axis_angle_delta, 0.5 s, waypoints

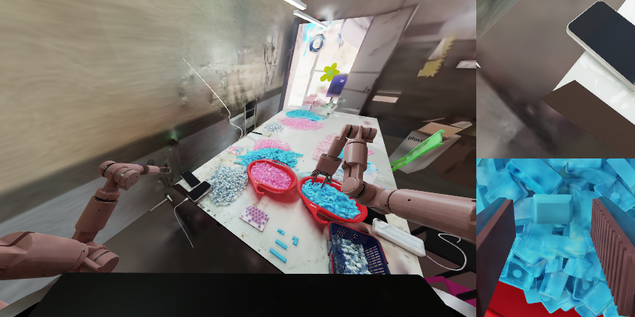R 572 -444 128, -1 0 -100, -57 -82 0, 37. L 628 446 180, 73 2 -69, 2 -100 0, 81. Base. Camera 57 2 704, 80 1 -61, 1 -100 0

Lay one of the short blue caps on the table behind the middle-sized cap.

right position: -0.2 0.2 -2.4; rotation: -0.16 -0.16 0.97 1.5; gripper: 3.6
left position: 0.0 0.0 0.0
base: 0.0 0.0 0.0
